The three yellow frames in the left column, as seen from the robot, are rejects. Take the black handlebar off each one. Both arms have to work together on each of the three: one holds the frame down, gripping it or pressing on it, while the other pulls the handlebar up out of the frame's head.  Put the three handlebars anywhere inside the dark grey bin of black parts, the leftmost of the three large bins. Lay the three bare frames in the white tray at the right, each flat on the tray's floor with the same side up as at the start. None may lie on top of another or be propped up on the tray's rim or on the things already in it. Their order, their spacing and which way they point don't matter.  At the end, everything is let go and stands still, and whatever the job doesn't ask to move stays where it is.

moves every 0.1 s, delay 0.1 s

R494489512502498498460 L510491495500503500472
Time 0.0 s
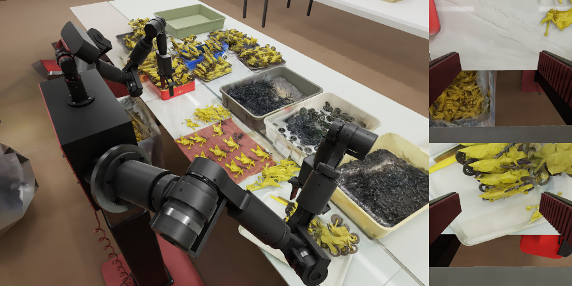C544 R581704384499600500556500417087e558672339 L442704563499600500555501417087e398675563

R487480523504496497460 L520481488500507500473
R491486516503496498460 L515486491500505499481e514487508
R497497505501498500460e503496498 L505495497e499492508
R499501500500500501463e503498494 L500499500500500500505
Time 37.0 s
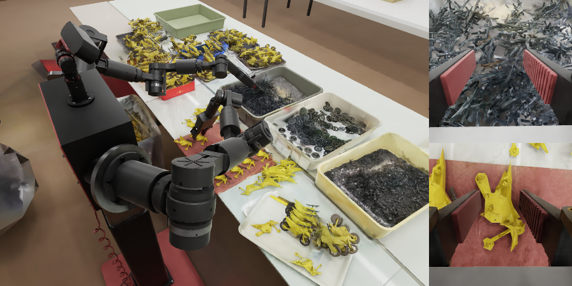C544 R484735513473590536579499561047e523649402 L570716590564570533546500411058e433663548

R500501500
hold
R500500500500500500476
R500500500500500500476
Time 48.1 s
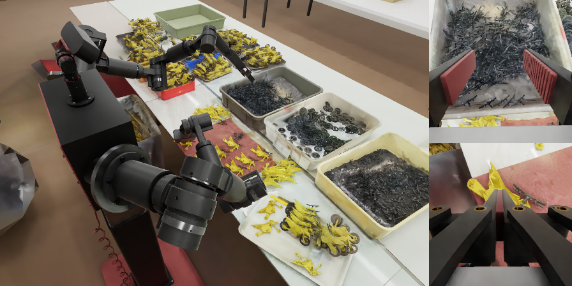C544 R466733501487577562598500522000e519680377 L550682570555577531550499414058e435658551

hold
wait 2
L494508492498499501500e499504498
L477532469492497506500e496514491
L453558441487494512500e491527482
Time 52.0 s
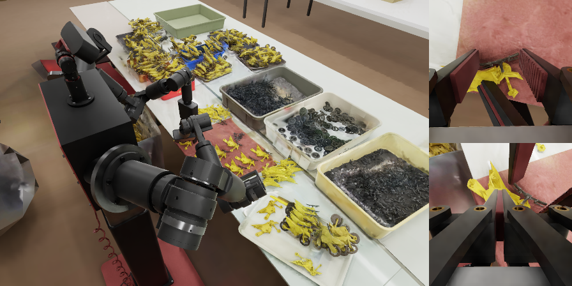C544 R466733501487577562598500522000e519680378 L475734506500600501577500436050e414689526

Re509493505 L499492500e505493513
R502493500 L500481502
R501485499 L500468501
R500488500 L501478500
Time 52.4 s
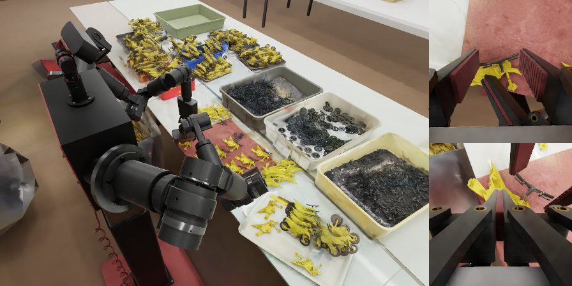C544 R465732500487579560598499522000e520679379 L474726506500600501577501436050e417687528

R500496501 L502493500e505496504
Le501498505
hold
hold
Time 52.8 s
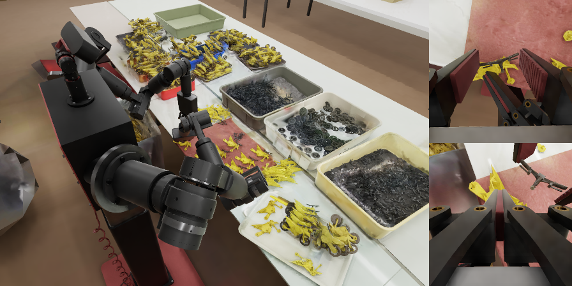C544 R465731500487578561597499522000e520678379 L475724505501600500577499436050e420685528

hold
hold
hold
hold
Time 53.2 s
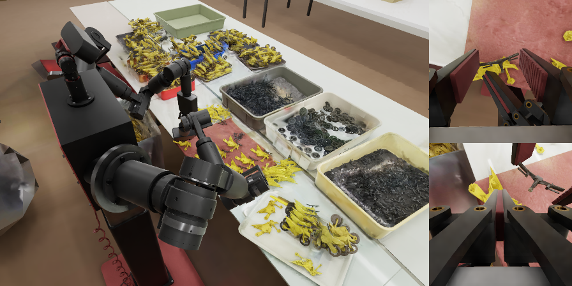C544 R465730500487578561598500522000e521678379 L475724505501600500577499436050e421684530

hold
L510489509503503496490
L520478519506506492490
L528470526508506491490
L532465530508506490490
L534463531507506490490e516476524
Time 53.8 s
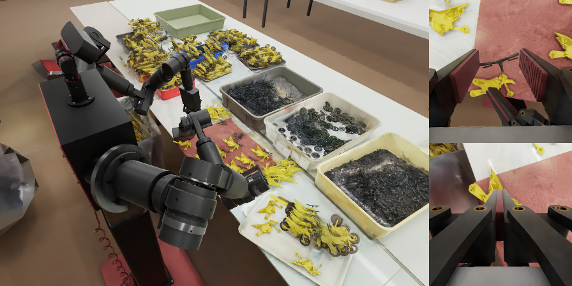C544 R465730500487578561598500522000e521678380 L485713515513599509570498429050e425679535

L534463531507506490490
L534462532508506490490
L534462532508505490490
L519478518504503495490
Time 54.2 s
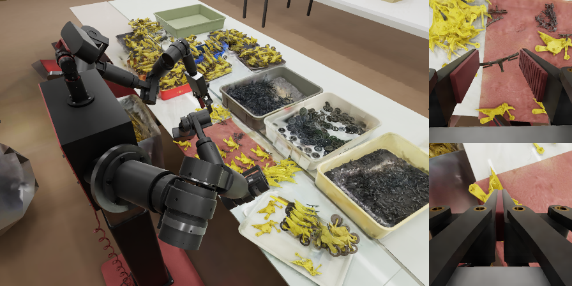C544 R465730500487578561598500522000e521678380 L499697527528594518562496422049e430670543

L505493505
hold
hold
hold
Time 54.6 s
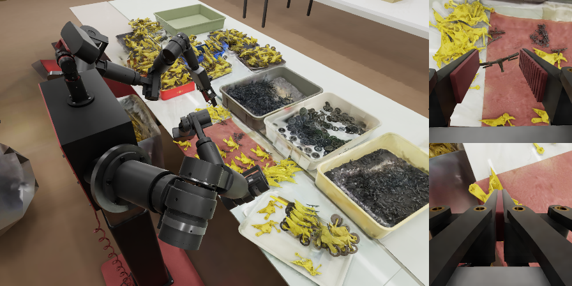C544 R465730500487578561598500522000e521678380 L501694529530594519562496422049e431668545

L503501501e500500500
L513502502499500499490e501499500
L525504504499501497490e501498501
L537507509498501496490e502498501
L546510514498501496490e503497501
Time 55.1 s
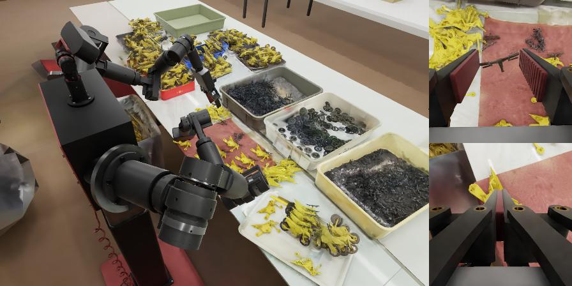C544 R465730500487578561598500522000e521678380 L510697530533593516560493420049e432667545

L553511521499501495490e504495501
L558512529500502494490e504495502
L559514537501502493490e503495502
L557515545503501493490e503495502
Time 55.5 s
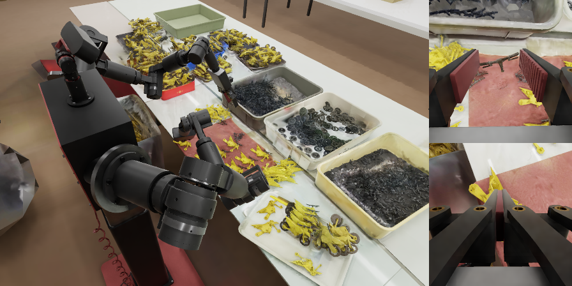C544 R465730500487578561598500522000e521678380 L535702542542590515555488417049e433665546

L554516552505502493490e503495502
L548516556506502493490e503495502
L541517558507502494490e503495502
L533517557508502495490e503495502
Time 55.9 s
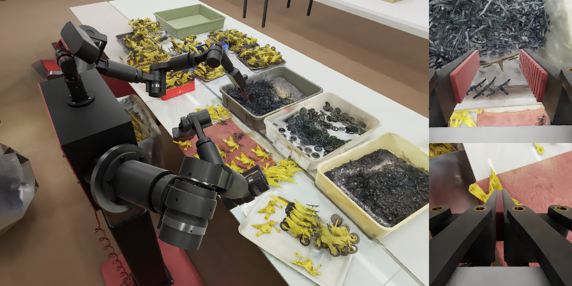C544 R465730500487578561598500522000e521678380 L556709565551583521550491414049e434663547

L526516553508502496490e502496502
L519515547507503497490e502497502
L513512539506502497490e501497501
L508509529505501498490e501498501
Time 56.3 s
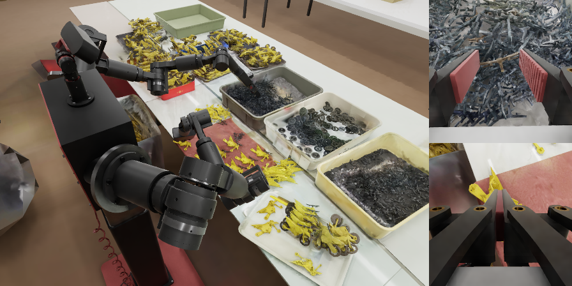C544 R465730500487578561598500522000e521678380 L565715585557577528546498411049e435662547

L504505517503501499490e501498500
L502502506e501499500
hold
hold
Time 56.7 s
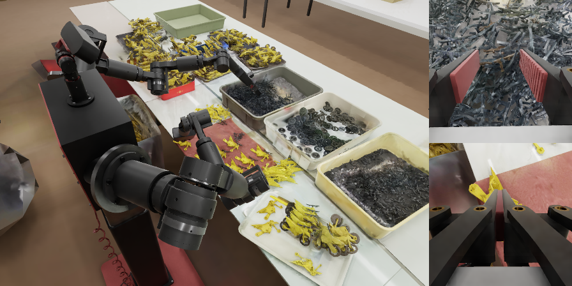C544 R465730500487578561598500522000e521677381 L566716589558576530546500411049e435661548

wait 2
R499499501496493499540
R498498502493487497540
R498496504493486497540
R498496504493486497526
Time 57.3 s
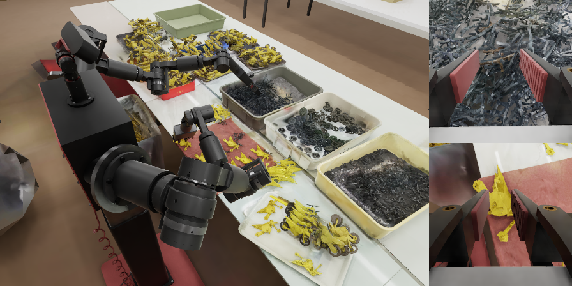C544 R465730501481583552593498538041e522671386 L566716589558576530546500411049e435661548

R498497504492487497512e501470526
R497496504492487497505e498468528
R498495504492486497500
R497495504492486497500
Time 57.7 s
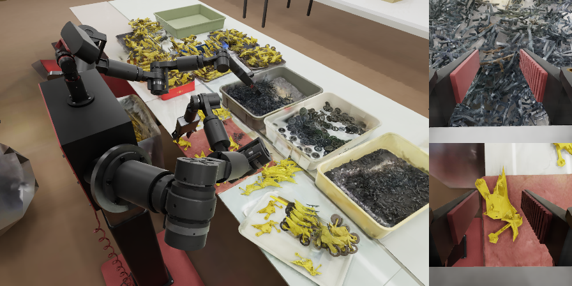C544 R464730502476590537582498557051e521661396 L566716589558576530546500411049e435661548

R499498503496493498500
R499498502
hold
hold
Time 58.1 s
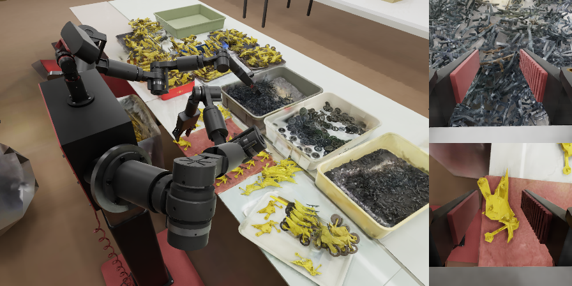C544 R464728503475591532578499562051e518655400 L566716589558576530546500411049e435661548

hold
R499506500 L499500500500500500514
R498512500 L500500500500500500511
R497513500500500501500 L500500500500500500508
R498512499
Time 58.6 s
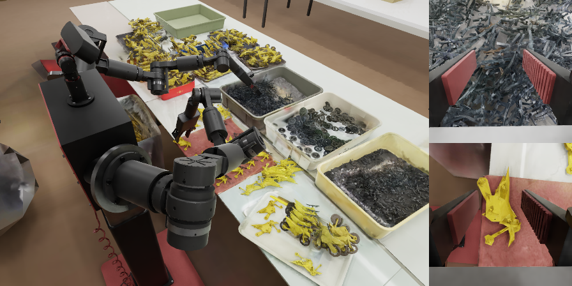C544 R463731503475591533578499562051e518656400 L566716589558576530546500411058e435661548

R499509499
R500508500e503495501
R500505500e505493502
R500503499
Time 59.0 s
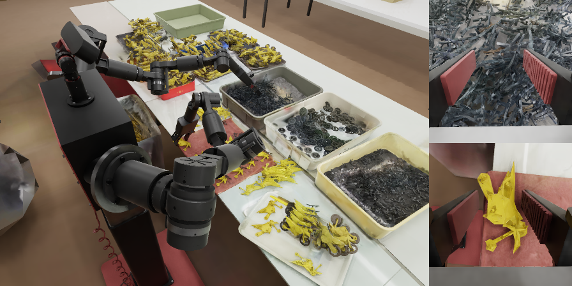C544 R462735502474591532578500563051e518657400 L566716589558576530546500411058e435661548

hold
hold
R500500501500500500472
R500500501500500500472
